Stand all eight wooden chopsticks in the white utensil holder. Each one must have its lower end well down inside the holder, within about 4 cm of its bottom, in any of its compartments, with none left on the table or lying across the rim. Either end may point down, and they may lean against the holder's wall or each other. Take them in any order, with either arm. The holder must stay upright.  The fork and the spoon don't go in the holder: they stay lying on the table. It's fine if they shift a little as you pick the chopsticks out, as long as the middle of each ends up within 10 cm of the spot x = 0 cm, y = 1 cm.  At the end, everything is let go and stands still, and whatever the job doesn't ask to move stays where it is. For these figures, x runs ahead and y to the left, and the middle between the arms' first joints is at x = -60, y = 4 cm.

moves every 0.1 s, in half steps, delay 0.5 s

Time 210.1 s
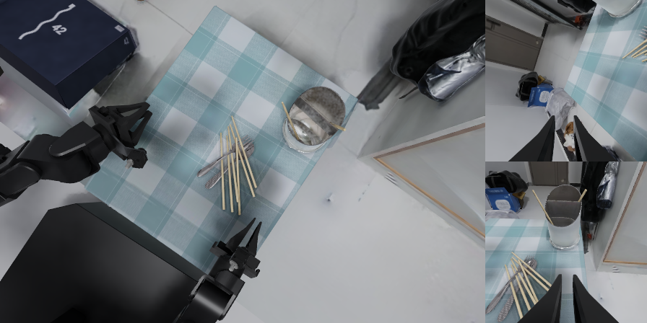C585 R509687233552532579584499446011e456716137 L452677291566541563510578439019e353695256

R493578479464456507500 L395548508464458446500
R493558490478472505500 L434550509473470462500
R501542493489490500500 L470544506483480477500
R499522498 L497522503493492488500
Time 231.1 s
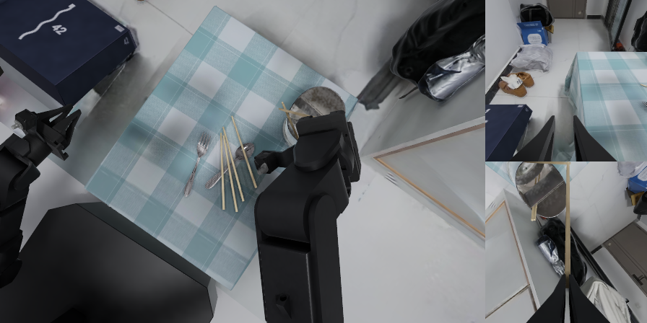C585 R540637277535577554461460583003e518598179 L412690295552536577583500444019e343716209

R502518499
R494516502
R496514502
R496514502
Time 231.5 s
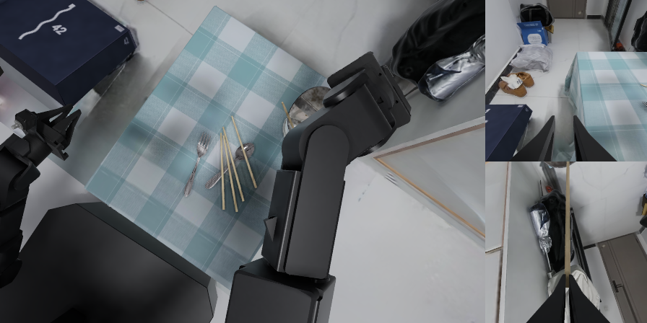C585 R554631289547575547446482582003e503589196 L412690295552536577583500444019e343716209

R496514502
R496512502
R498508501
hold
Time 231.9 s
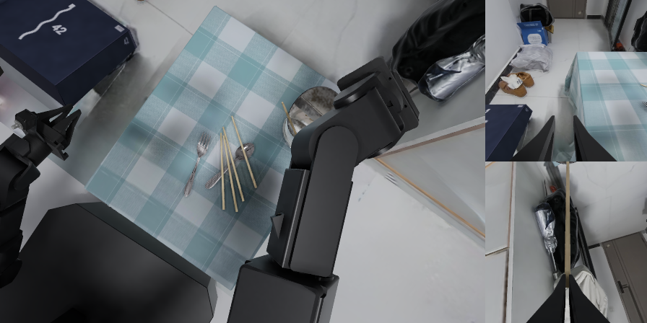C585 R557632288548575546448483583003e503590197 L412690295552536577583500444019e343716209

hold
hold
R498510501
R496520502
R496532502
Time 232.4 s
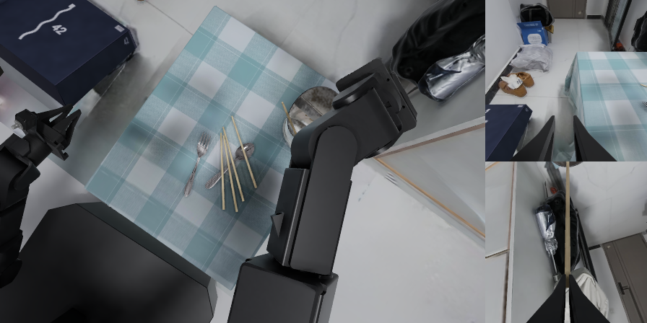C585 R557634288547576545448483583003e503591197 L412690295552536577583500444019e343716209

R492540501
R493542499
R494540501
R494538501
R497538499
R496540500
R497542499
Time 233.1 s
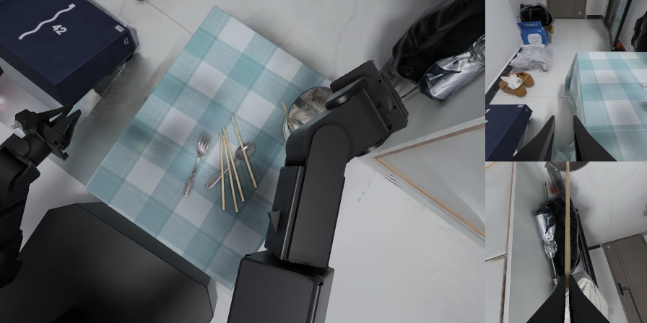C585 R556639289548575545447484583003e504594198 L412690295552536577583500444019e343716209

R494560501
R491576504
R487600505
R485608506
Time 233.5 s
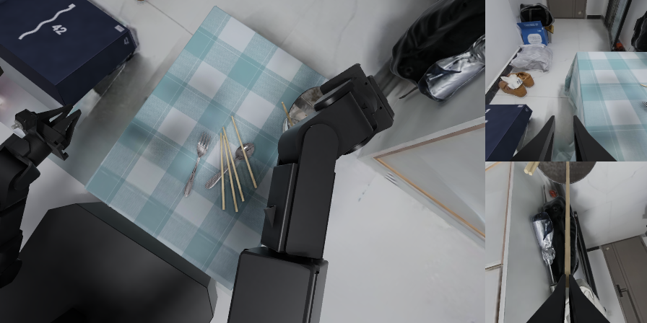C585 R554647290548575546446484583003e505597199 L412690295552536577583500444019e343716209

R486600508
R483588512
R491554510
R501532502
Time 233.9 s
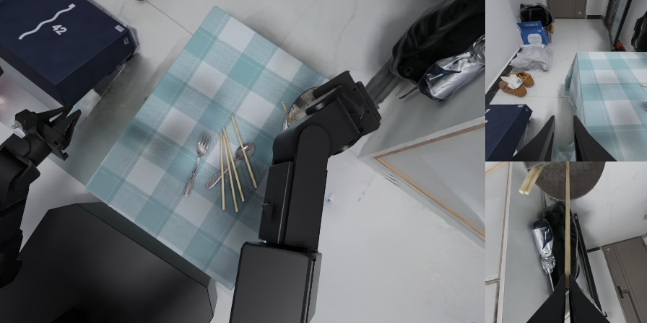C585 R553658291548575546447484583003e506604201 L412690295552536577583500444019e343716209

R507508501
R504498500
hold
hold
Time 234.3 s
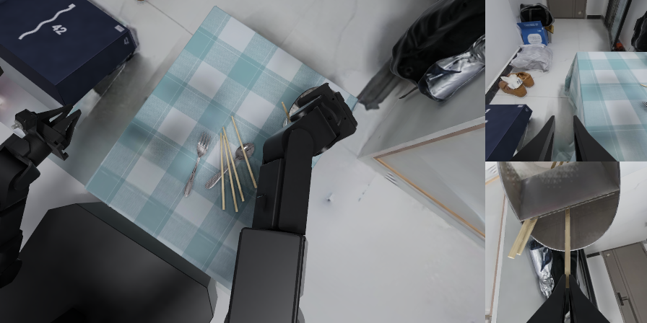C585 R550678293547576545446484583003e506614204 L412690295552536577583500444019e343716209

hold
R501498502503502501524
R503498501500500500524
R500500500500500500518
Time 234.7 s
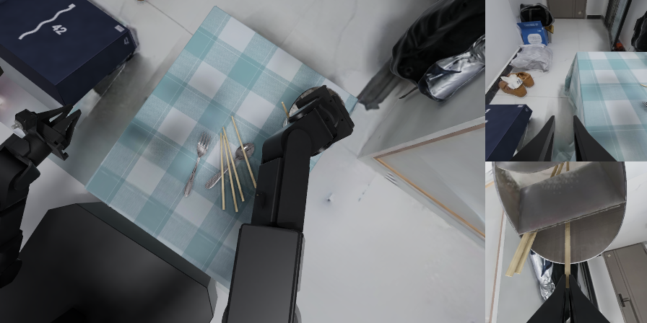C585 R550681293547576545447484583003e506617205 L412690295552536577583500444019e343716209

hold
hold
hold
hold
R490496487505504507500
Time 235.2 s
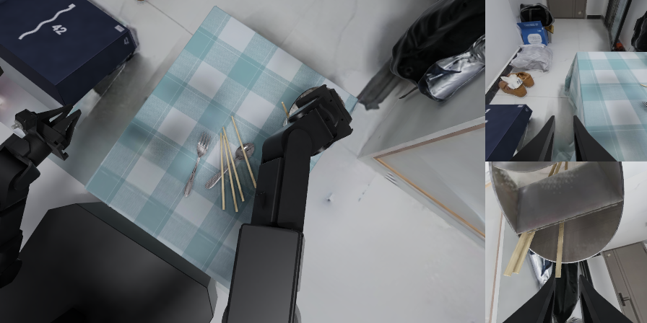C585 R550680293547576545447483583025e506617205 L412690295552536577583500444019e343716209

R481490476511510515500
R456488449522518532500
R457488420531530543500
R444502411536532554500
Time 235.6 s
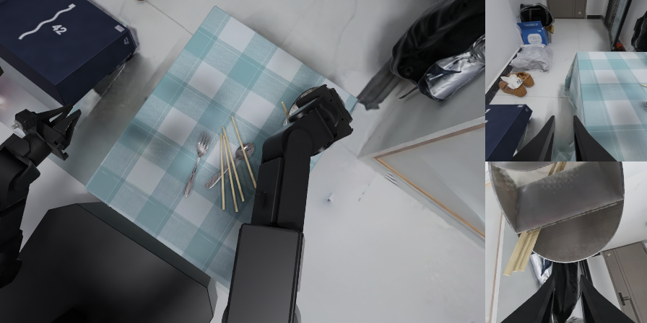C585 R550680294547576546447483583026e506617204 L412690295552536577583500444019e343716209

R432524412535534561500
R431532419534534564500
R445526421531538563500
R459528420527542563500
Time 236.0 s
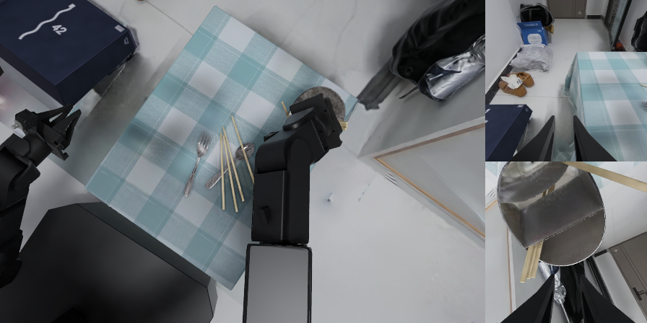C585 R545679287542577548462467586026e513619195 L412690295552536577583500444019e343716209

R463534422523542564500
R464546422517540565500
R466552421512540564500e483584399
R468562425508540564500e474580404
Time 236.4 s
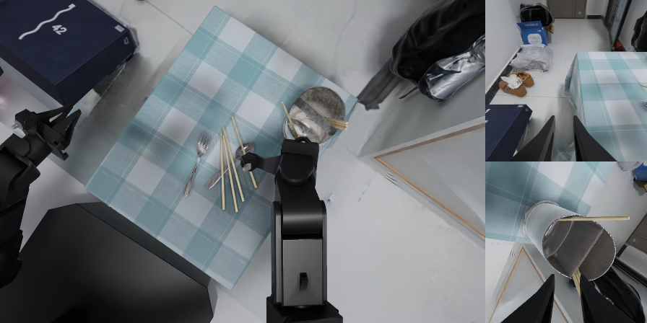C585 R531684271522579557508440580026e525637171 L412690295552536577583500444019e343716209

R464572431505540567500
R470582441498534562500
R480588452496530556500
R493568475498524540500
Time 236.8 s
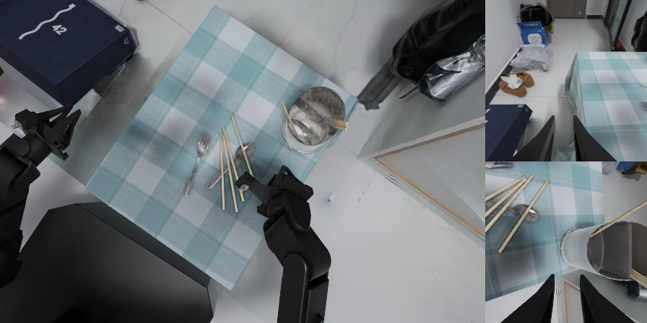C585 R520694256499575566565451558026e524658149 L412690295552536577583500444019e343716209

R508556488495518524500
R507522501498508512500
R504506505
R507500501
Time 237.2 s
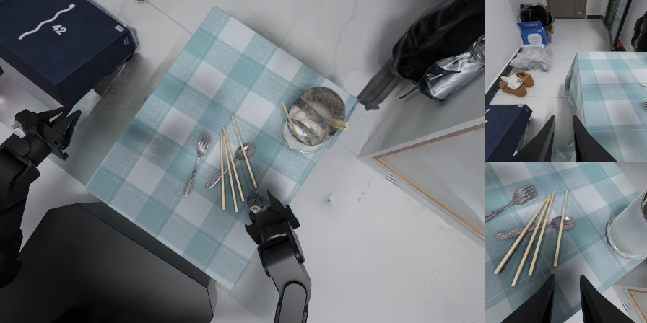C585 R512707246482570569590484540026e520670137 L412690295552536577583500444019e343716209

R507500501
R507500501
R505498502
hold
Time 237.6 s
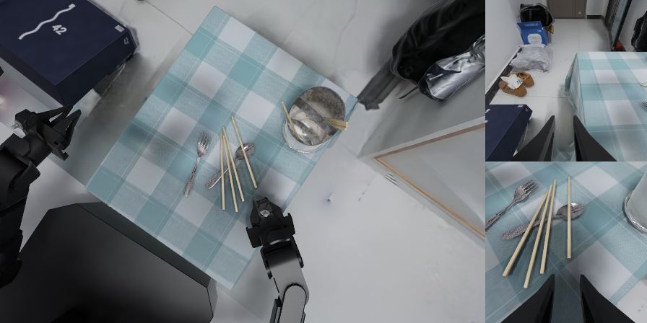C585 R511716243478569569595499531026e517675134 L412690295552536577583500444019e343716209

hold
hold
R496502517498500501500
R489508531496500500500
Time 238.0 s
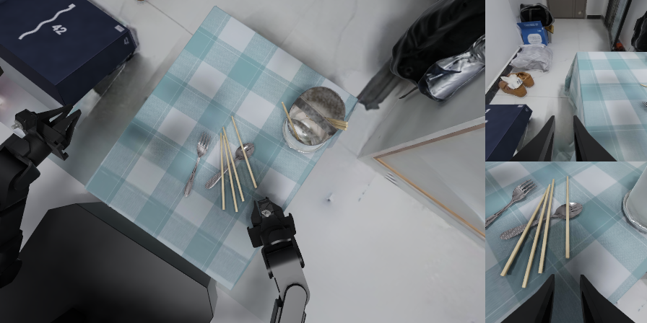C585 R512716243478569570595499531026e517675134 L412690295552536577583500444019e343716209

R483520553488500497500
R482530560479500492500
R486532549486500493500
R493526529
R505520507
R507510501
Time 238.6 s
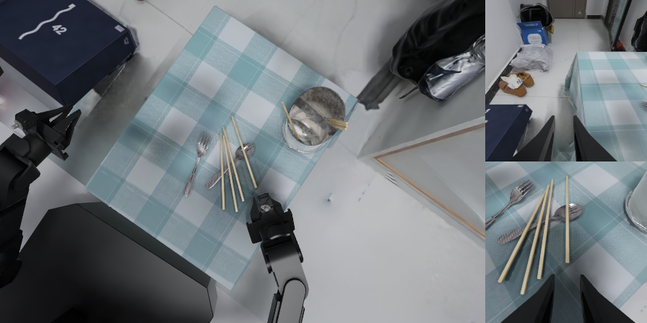C585 R511718248479571567595500530026e516676139 L412690295552536577583500444019e343716209

hold
R499498503
R499498503
R501496502
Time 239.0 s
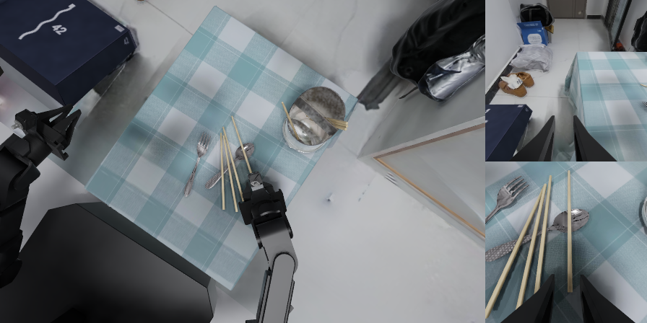C585 R508723255480576562595500530026e515678148 L412690295552536577583500444019e343716209

R501496502
R501496502
hold
hold
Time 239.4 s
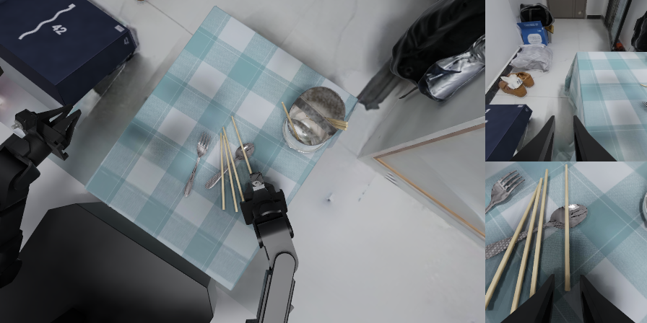C585 R509724254481576562596500530026e514678148 L412690295552536577583500444019e343716209

hold
R498508505
R496516510
R494520511
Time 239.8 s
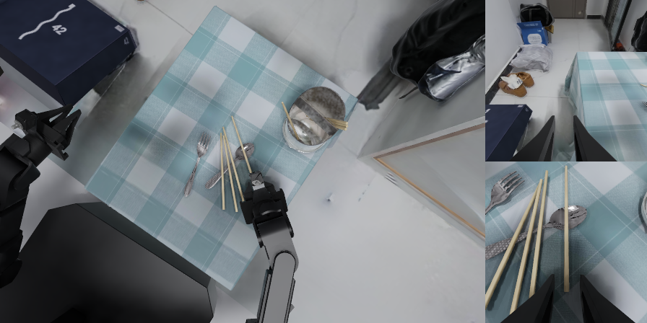C585 R509724255481576562595499530026e515678148 L412690295552536577583500444019e343716209

R496522510
R501518506
R501514506
R499508503
R501506502
R500504500499502503475
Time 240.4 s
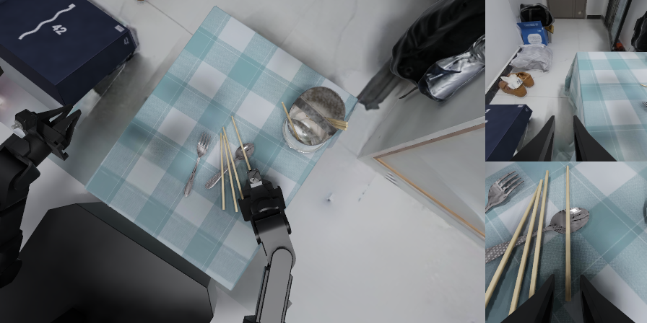C585 R508726257481576562595499530026e514679150 L412690295552536577583500444019e343716209

R500504500498502501475
R498504501499500503488
hold
hold
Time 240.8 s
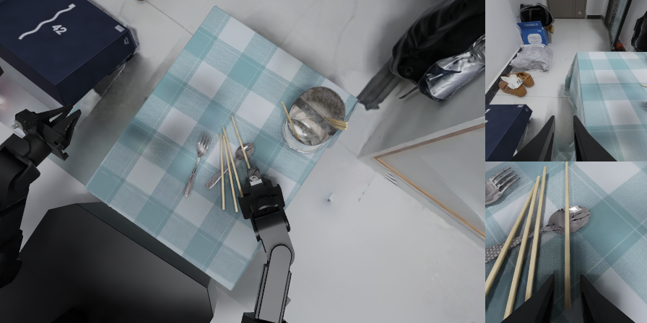C585 R508728257481576562595499530026e513680151 L412690295552536577583500444019e343716209

hold
R500484500
R499466498
R503418501503494488498
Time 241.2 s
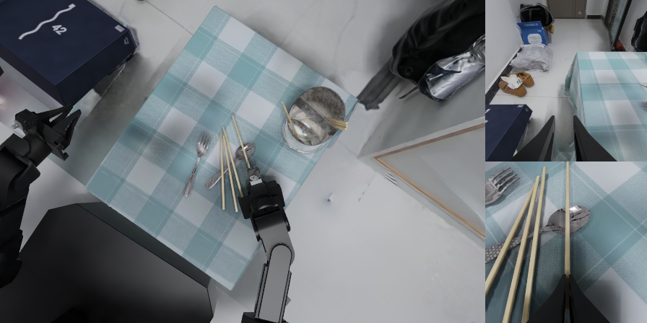C585 R508728258481576562595499530003e513680151 L412690295552536577583500444019e343716209

R505374502507486475498
R515330509512474458498
R525320507511468445498
R527330508506460432498
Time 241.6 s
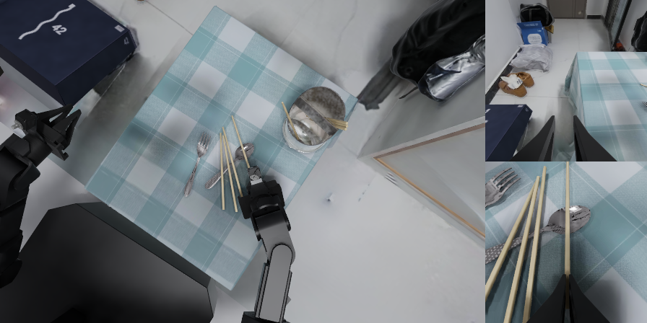C585 R508728257480577561596501530003e514679152 L412690295552536577583500444019e343716209

R527340506500456428498
R540346511495456428498e532396545
R552350515493456427498e525388548
R563360525487458429498
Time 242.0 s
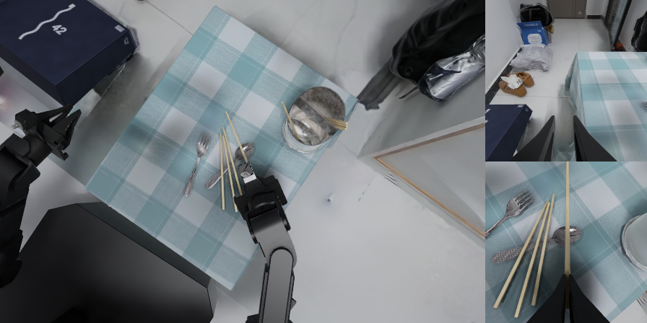C585 R508706258488579559590484540003e518671153 L412690295552536577583500444019e343716209

R572370530481458430498
R576378546476458434498
R583384552473462437498
R578402567471464452498e449258550
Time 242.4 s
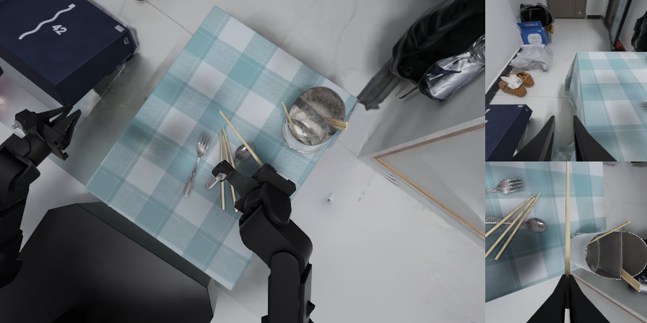C585 R514676260509582557554448567003e525652161 L412690295552536577583500444019e343716209

R605402564464460435498e416232553
R643434570457464429498e391294586
R656464579450466434498e372368622
R635480562457478445498e389434617
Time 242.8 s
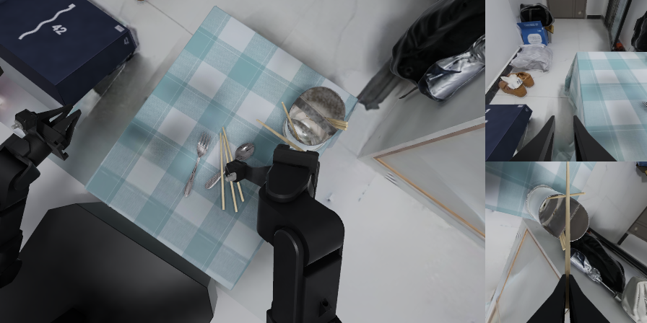C585 R529652266533579551500446584003e524627174 L412690295552536577583500444019e343716209

R608486534470494461498e419484591
R563488506490506482498
R528500495498506496498
R513508490
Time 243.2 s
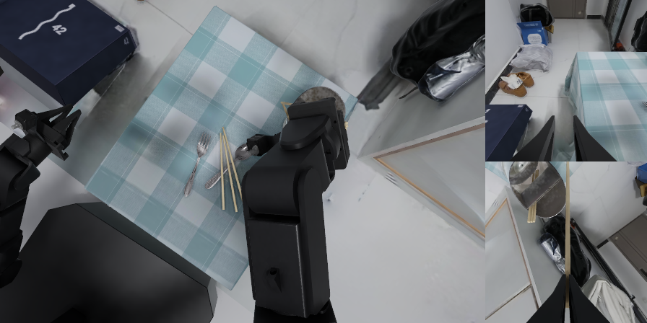C585 R539641282541576551467461586003e515598185 L412690295552536577583500444019e343716209

R509510492
R508510492
R508510492
R506510493
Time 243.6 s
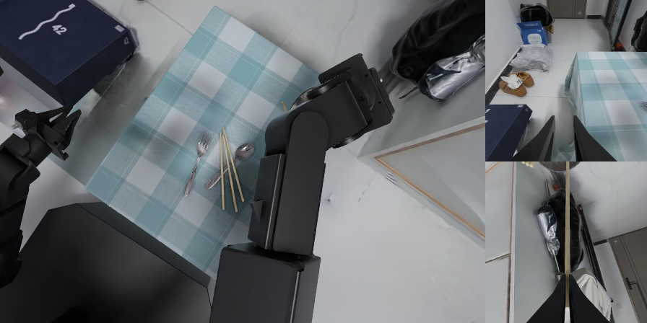C585 R553638290553573542454483587003e501592201 L412690295552536577583500444019e343716209

R503510497
R503510497
R503508497
R503504497
R503500497
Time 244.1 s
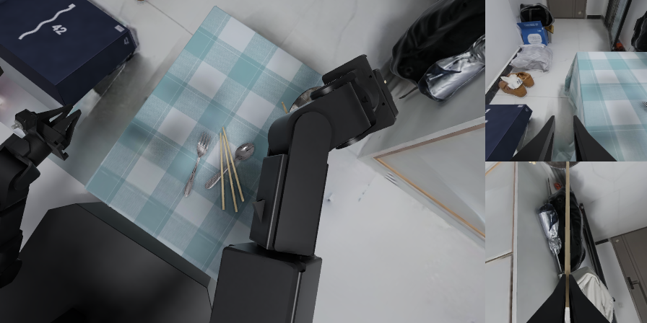C585 R554638290554573542454484587003e501592201 L412690295552536577583500444019e343716209

R503500497
R504498498
hold
hold
hold
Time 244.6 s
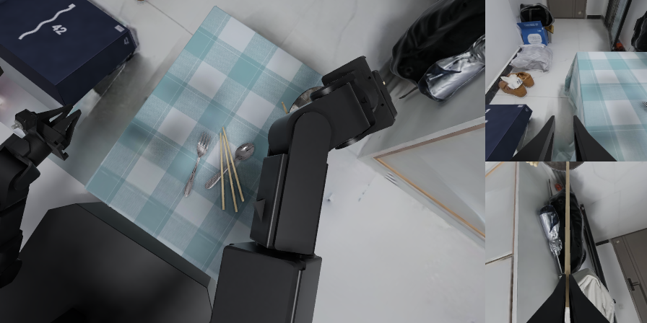C585 R554639289554573541455484588003e501592201 L412690295552536577583500444019e343716209

R498510501
R498518501
R496532502502498499498
R496542500
R489546500
R487542505
